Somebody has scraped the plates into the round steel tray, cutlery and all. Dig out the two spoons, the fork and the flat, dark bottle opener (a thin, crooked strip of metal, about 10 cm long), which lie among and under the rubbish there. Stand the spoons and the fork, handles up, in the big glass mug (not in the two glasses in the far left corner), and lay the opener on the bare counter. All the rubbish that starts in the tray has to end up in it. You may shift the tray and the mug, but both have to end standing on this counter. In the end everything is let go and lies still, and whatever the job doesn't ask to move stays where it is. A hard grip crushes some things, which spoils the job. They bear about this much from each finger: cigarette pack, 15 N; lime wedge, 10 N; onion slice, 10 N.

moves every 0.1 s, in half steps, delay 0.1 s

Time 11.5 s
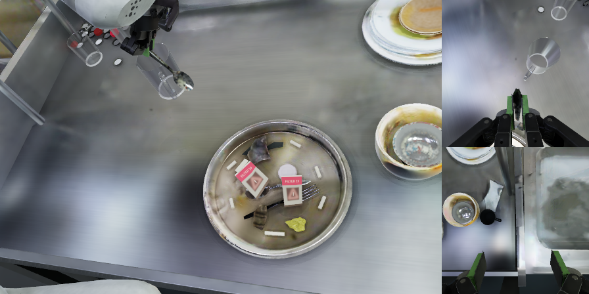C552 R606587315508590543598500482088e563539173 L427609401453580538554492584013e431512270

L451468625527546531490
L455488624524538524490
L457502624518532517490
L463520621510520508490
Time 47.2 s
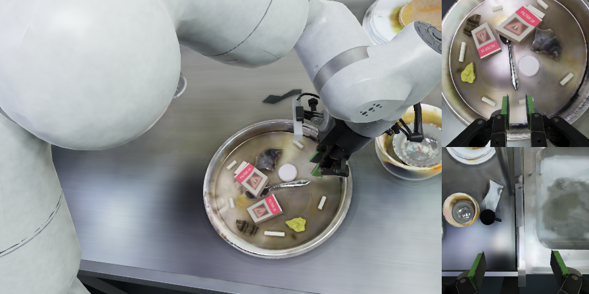C552 R606588315508590543598500482088e563538173 L502671351449586505505497600026e462531302

L500502492
L498502492
L498502492
L498502492
L498502492
L496502493
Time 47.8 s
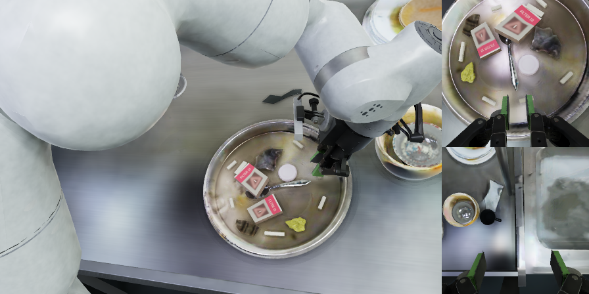C552 R606588315508590543598500482088e563538173 L502671351450586505506498600026e462531302

L496502493
L499500494
L499498496
L500496498
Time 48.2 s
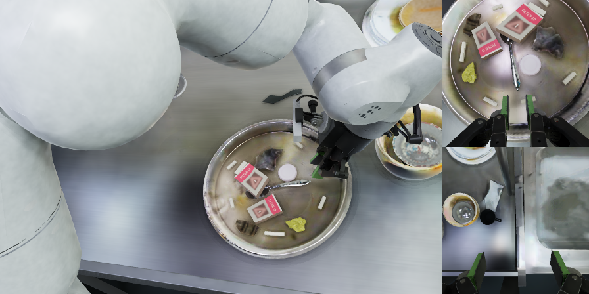C552 R606588315508590543598500482088e563538173 L502672350450587504506499600026e462531302

L500496498
L500496500
L500496500
L500496500
L500496500
L500496500
L500496500
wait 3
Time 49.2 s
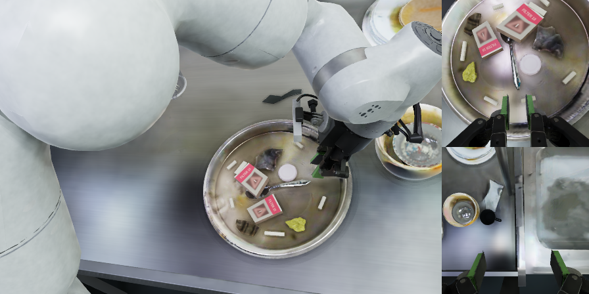C552 R606587315508590543598500482088e563538173 L502672350450587504506499600026e462530301

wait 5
L485516497506500501500
L472534496512500499500
L461550498512500499500
L454560506513500501500
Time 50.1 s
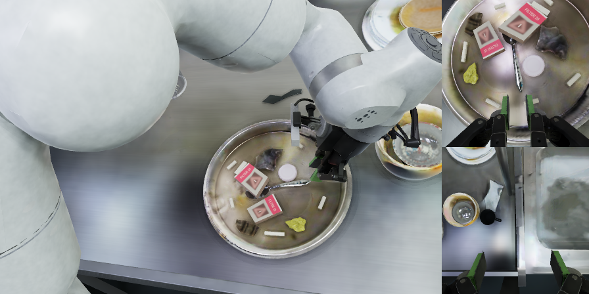C552 R606587315508590543598500482088e563538173 L500674349451587504506498600026e462530301

L459554511511500502500e526514498
L468550515509500502500e532516497
L483540514509502502500
L493532508
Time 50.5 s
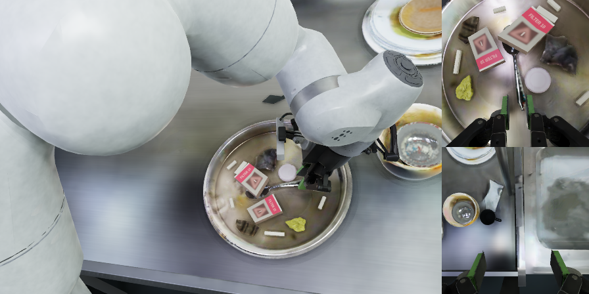C552 R606587315508590543598500482088e563538173 L493680349451587507505495600026e463530300

L498526498
L495524497e525510491
L490522494e526508486
L489520488
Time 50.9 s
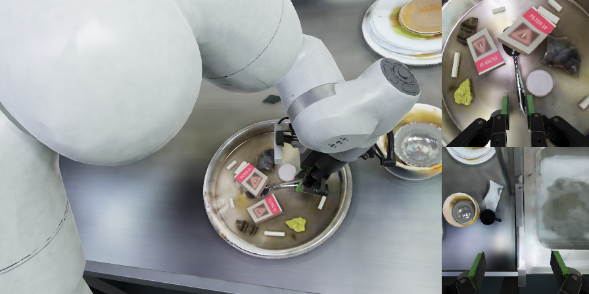C552 R606587315508590543598500482088e563538173 L492681349451587508506494600026e465530299

L489520488
L490518490
L491516498e520508488
L494514501e525508484
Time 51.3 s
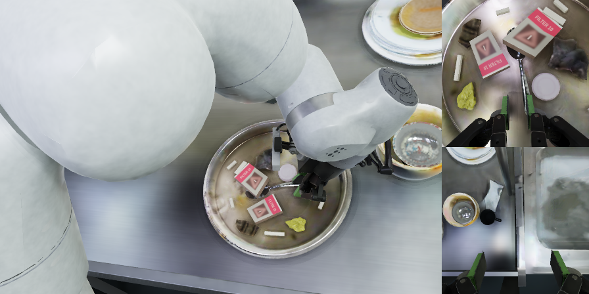C552 R606587315508590543598500482088e563538173 L491683347451587508506494600026e467530297

L498512502
L500512500
L500514500500500502475
L498514502498500500475
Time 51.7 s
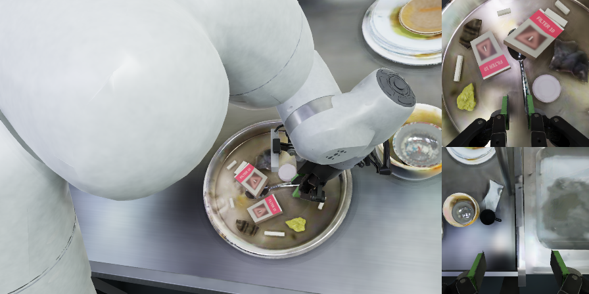C552 R606587315508590543598500482088e563538173 L490683346451587509506493600025e468530294

L498514502498500500476
L498512502500500500491
L500512502
L500510502
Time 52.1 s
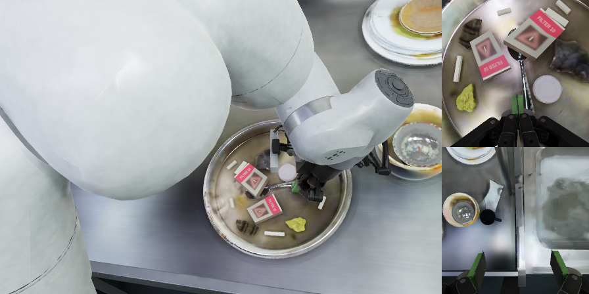C552 R606587315508590543598500482088e563538173 L490683346451587508506493600001e469531294

L502506502
L503502503
L503498505
L503496505
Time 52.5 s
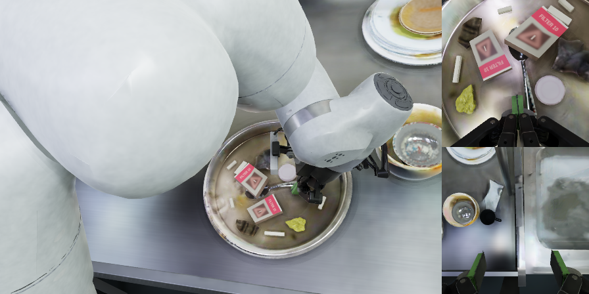C552 R606587315508590543598500482088e563538173 L490685346451587508506494600001e469531295

L503496505
L515486501500500492500
L526474498500500482500
L535460492498502470500
L536448488496502462500
L528434480495504458500e421438458
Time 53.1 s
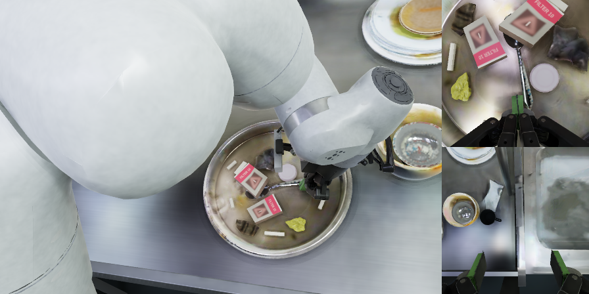C552 R606587315508590543598500482088e563538173 L495684348459591509506492600001e468530294

L523426473494504454500e412434452
L519414465495504458500
L515406458496504462500
L511406455498504472500
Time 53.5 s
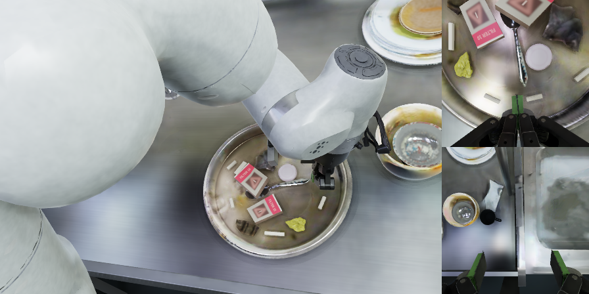C552 R606587315508590543598500482088e563538173 L502676347479597508505493600001e460524290

L507408456498504480500
L498432464497502488500
L491456469496502493500
L484476475
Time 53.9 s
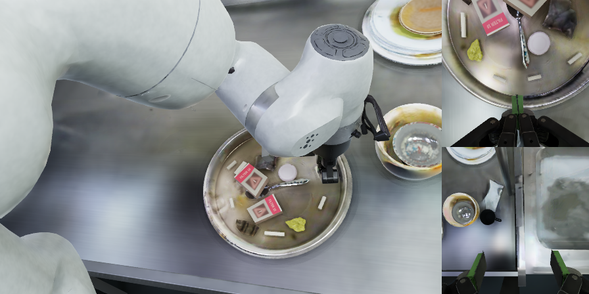C552 R606587315508590543598500482088e563538173 L506665345489599509505492600001e451519284

L483486477
L483488479
L486488481
L486486485
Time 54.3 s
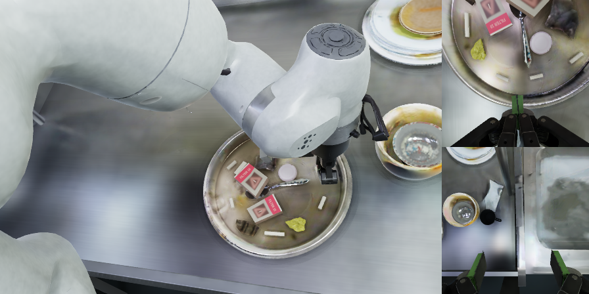C552 R606587315508590543598500482088e563538173 L505665343490599508505493600001e450518283

L489486488
L492490493
L497494497
hold
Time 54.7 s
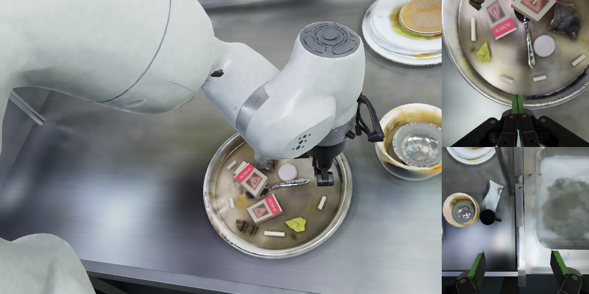C552 R606587315508590543598500482088e563538173 L503663342490599507505494600001e447517282

L502504502
L502504502
L503504503
L503504503
L503504503
L503504503
L503504503
L503504503
L499514516502498520521
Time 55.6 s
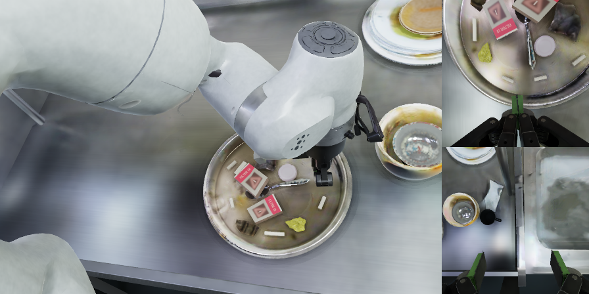C552 R606587315508590543598500482088e563538173 L503662341490599507506494600001e447517281

L496522529504498538521
L496534540508496554532
L500546547512496563520
L501556545512496563514
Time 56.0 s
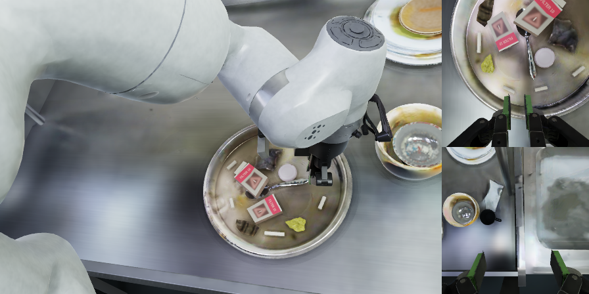C552 R606587315508590543598500482088e563538173 L500663342474596505505496600026e451519283

L499562543513498561506
L500548539512500545500
L502532536512500526500e572546513
L503514534513502514500e541526501
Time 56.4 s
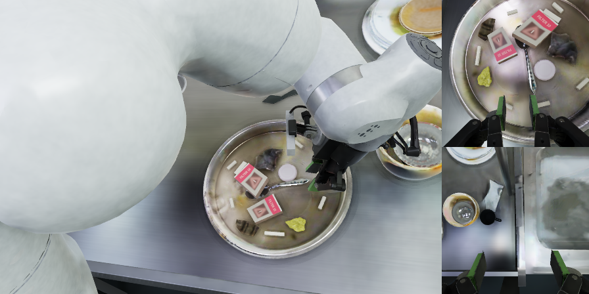C552 R606587315508590543598500482088e563538173 L499671343450587504505498600036e466526289

L499500531512502508500
L499492525511500506500
L499494523511500506500
L500496520509502504500
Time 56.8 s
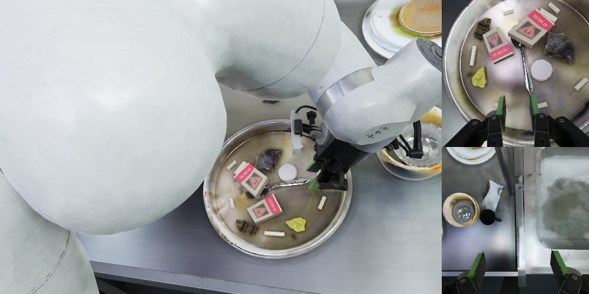C552 R606587315508590543598500482088e563538173 L499672345447585506505496600036e469529290

L501500512507502503500
L501504506
L499506504
L498506502
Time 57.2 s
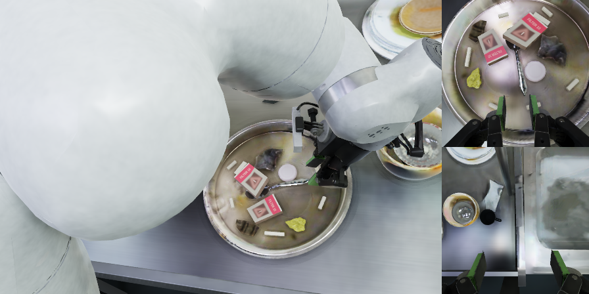C552 R606587315508590543598500482088e563538173 L499671347446584509506493600036e470529289

L500504502
hold
hold
hold
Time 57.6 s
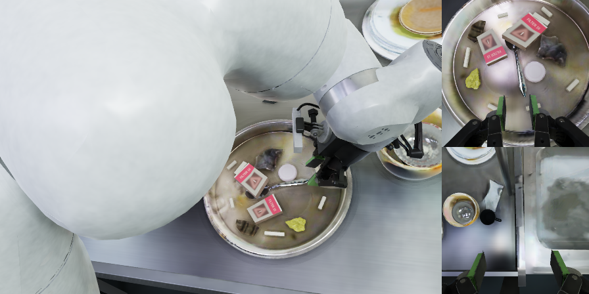C552 R606587315508590543598500482088e563538173 L499671348446584509506493600036e470530289

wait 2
L491516508
L483534516
L475548518
L472554514
L475548507e527520500
